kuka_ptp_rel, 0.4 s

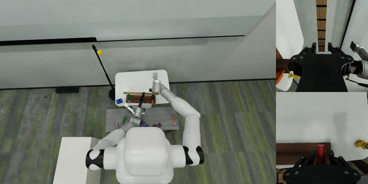R joints 56 20 -66 -65 119 41 -66, 533 -128 162, 26 -2 -97, -9 -100 -1, 29. L joints -16 5 62 -54 -127 -31 -36, 498 -32 171, 95 -33 -1, 1 0 100, 29. Camera 37 14 1368, 38 0 -93, -4 -100 -2

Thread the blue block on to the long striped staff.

R: PTP_REL {A1 2.45, A2 6.31, A3 -1.86, A4 -11.48, A5 6.84, A6 -2.67, A7 -4.23}
R: GRIP(29.2)
L: PTP_REL {A1 4.26, A2 5.83, A3 2.09, A4 -10.46, A5 2.90, A6 -5.59, A7 4.61}
L: GRIP(30.0)
